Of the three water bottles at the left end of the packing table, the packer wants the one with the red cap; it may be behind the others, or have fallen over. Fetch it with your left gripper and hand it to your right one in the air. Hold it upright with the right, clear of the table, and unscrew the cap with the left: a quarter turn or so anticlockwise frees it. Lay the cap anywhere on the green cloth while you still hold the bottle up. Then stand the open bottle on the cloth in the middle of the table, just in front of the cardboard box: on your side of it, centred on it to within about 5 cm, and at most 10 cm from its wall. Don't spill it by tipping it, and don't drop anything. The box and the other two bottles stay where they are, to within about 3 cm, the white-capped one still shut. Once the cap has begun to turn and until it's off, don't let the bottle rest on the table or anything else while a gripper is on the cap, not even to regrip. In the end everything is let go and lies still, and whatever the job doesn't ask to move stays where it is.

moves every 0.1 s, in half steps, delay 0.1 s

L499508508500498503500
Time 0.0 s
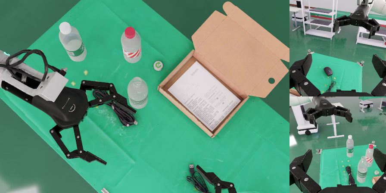C575 R509670257434517573575506566108e548659138 L491673272587510453453492412107e369662284

L498518520501496507500
L494540541503488513500
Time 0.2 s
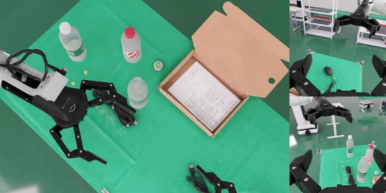C575 R509670257434517573575506566108e548659138 L491674273588511453454491412107e369662284

L491552560504484518500
L485574575503480526500e474466503
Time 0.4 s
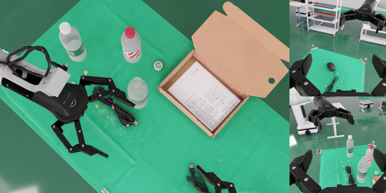C575 R509670257434517573575506566108e548659138 L490678278589516457458490410107e367660284

L485584588504476528500e477464506
L483582598505474526495
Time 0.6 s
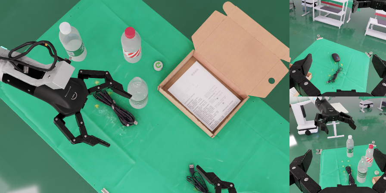C575 R509670257434517573575506566108e548659138 L489686285590525464466486407107e365657285

L483584595504476528495
L485584594504476528495
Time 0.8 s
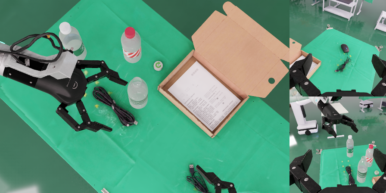C575 R509670257434517573575506566108e548659138 L487695295590534472476484404105e364655285

L489580596506474523500
L487580594506474523500
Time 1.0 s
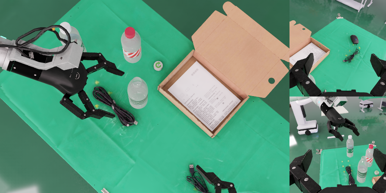C575 R509670257434517573575506566108e548659138 L485704304588543481487484402102e364654286

L484584589504474525500
L486578592506474523500
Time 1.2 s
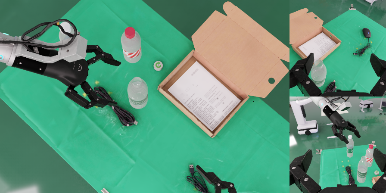C575 R509670257434517573575506566108e548659138 L483714313585551490498484401102e364653286

L491576591506474521500
L492576590506474521494
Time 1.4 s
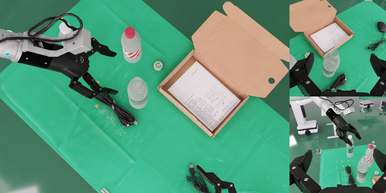C575 R509670257434517573575506566108e548659138 L481722323581559499510485402102e365653287

L494578589506474521494
L495574591508474519494
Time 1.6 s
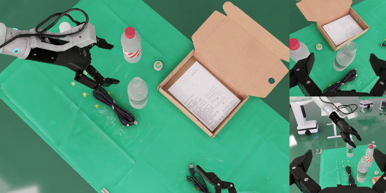C575 R509670257434517573575506566108e548659138 L479731332575565508521488403099e368654288

L495574591509472518500
L498564578510474515500
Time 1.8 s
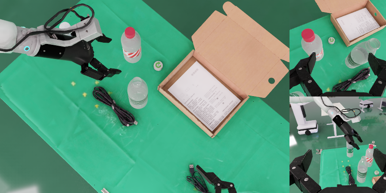C575 R509670257434517573575506566108e548659138 L477740342569571517532492406095e371656289

L502556564508480514500
L505536542507488509500
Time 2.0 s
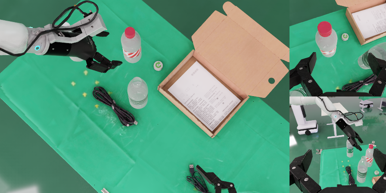C575 R509670257434517573575506566108e548659138 L476747349562574526542496409095e375658290

L507520528505492503500
L507508512
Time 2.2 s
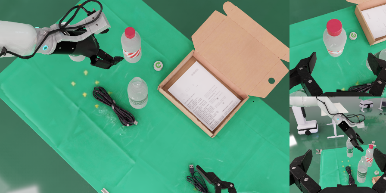C575 R509670257434517573575506566108e548659138 L476750353559575530545500411095e378659291

L502504503
hold
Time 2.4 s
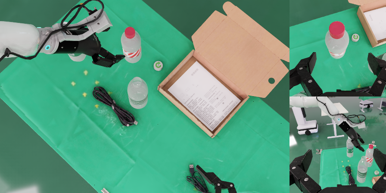C575 R509670257434517573575506566108e548659138 L477751354559575531546500411095e378660291

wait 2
L504508502
L508516507
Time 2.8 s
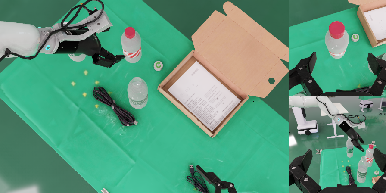C575 R509670257434517573575506566108e548659138 L477751355558575531546501411095e379660291

L520530512
L529540518
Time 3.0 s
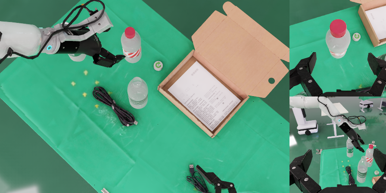C575 R509670257434517573575506566108e548659138 L477754356558575531546501411095e381661291

L542548518
L546550520
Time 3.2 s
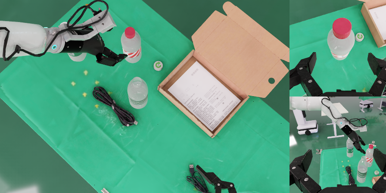C575 R509670257434517573575506566108e548659138 L478759358557576531546502411095e385663291

L549546520
L549540517
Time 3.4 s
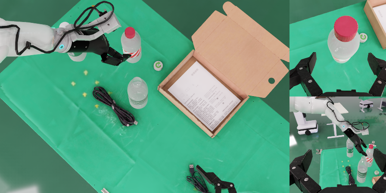C575 R509670257434517573575506566108e548659138 L481765361557576531546502411095e393666291

L543524509
L534512504
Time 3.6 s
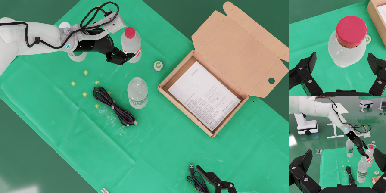C575 R509670257434517573575506566108e548659138 L484769363557576531546501411095e400667291

L521502504499500498460
L512496503500498500460
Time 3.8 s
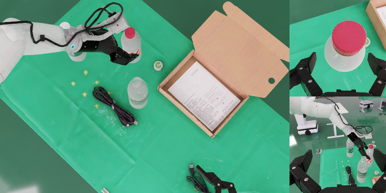C575 R509670257434517573575506566108e548659138 L486771363558576531546501411089e404667291

L510492503502500499460
L501498502502502499460
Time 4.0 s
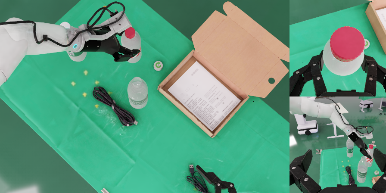C575 R509670257434517573575506566108e548659138 L488770363558575531547501411063e405667291

L496502501500500500460
L497502500498498501460
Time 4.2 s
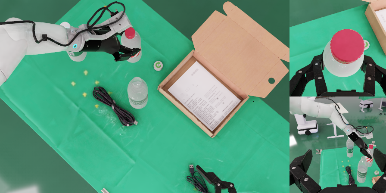C575 R509670257434517573575506566108e548659138 L488770363558575531546501411060e405667291

L499500498500500500460
hold
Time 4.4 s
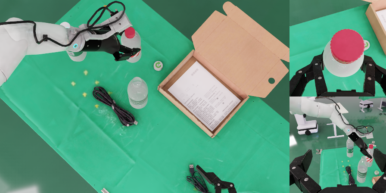C575 R509670257434517573575506566108e548659138 L488770364558575531547500412060e405667291

R497512505 L497490500
R495524509499500498500 L499480498
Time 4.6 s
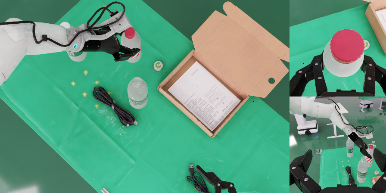C575 R509670257434517573575506566108e548659138 L488770363558575531546500411060e404667291

R486552521495500497500 L490462485500510500490
R479572529493502495500 L482448471502516499490
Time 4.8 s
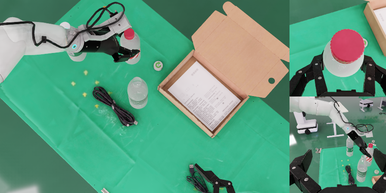C575 R508674258434519573575506566108e547661139 L487768361558576529545500411060e401667292

R468594538492502493500e488526514 L464444447502524499490
R465608543489502493500e486530521 L447448427503534500490
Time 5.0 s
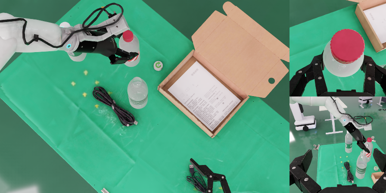C575 R507682262435522573576505565108e546663140 L486763356561575525537500407060e395665292

R466612544488504491495 L433456412501540502490
R466610547491504492495 L431458406500542500490
